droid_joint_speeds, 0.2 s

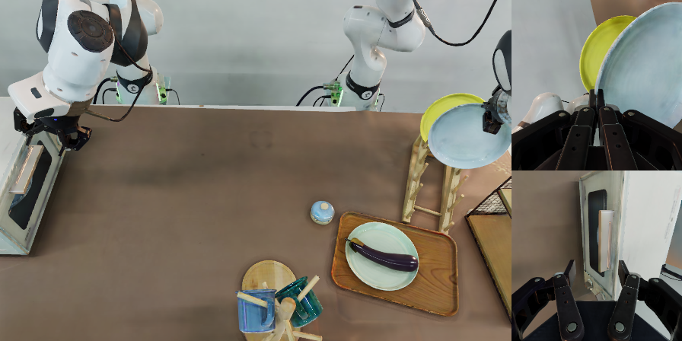R joints 4 -4 4 -114 -33 103 19, 528 -462 254, 0 -53 -85, 0 -85 53, 60. L joints -28 15 31 -84 18 57 -54, 430 538 315, -68 28 -68, 63 -25 -73, 3. Camera 1045 -51 890, -59 6 -81, 2 100 6

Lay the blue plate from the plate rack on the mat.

[0.00, 0.00, 0.00, 0.00, 0.00, 0.00, 0.00, 0.33, -0.08, -0.44, -0.13, -0.40, -0.15, 0.44, 0.03, 0.99]
